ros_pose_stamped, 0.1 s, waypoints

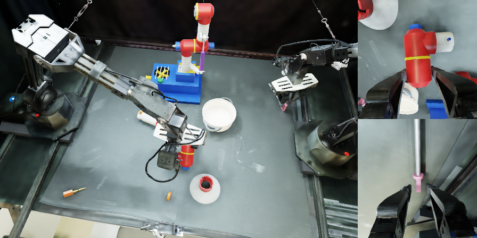R 164 -351 36, -4 -1 -100, 38 -93 0, 25. L -66 -23 61, 10 -22 -97, 16 97 -20, 42. Camera -426 -59 777, 53 9 -84, 15 -99 -2
right_pose: {position: {x: 0.1643, y: -0.3509, z: 0.0359}, orientation: {x: 0.981, y: 0.193, z: -0.021, w: 0.003}}
right_gripper: {position: 0.0252}
left_pose: {position: {x: -0.0655, y: -0.0228, z: 0.0607}, orientation: {x: 0.073, y: 0.990, z: -0.108, w: 0.060}}
left_gripper: {position: 0.0417}

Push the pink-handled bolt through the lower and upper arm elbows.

right_pose: {position: {x: 0.1627, y: -0.3519, z: 0.0223}, orientation: {x: 0.981, y: 0.195, z: -0.021, w: 0.003}}
right_gripper: {position: 0.0264}
left_pose: {position: {x: -0.0655, y: -0.0228, z: 0.0607}, orientation: {x: 0.073, y: 0.990, z: -0.106, w: 0.061}}
left_gripper: {position: 0.0000}
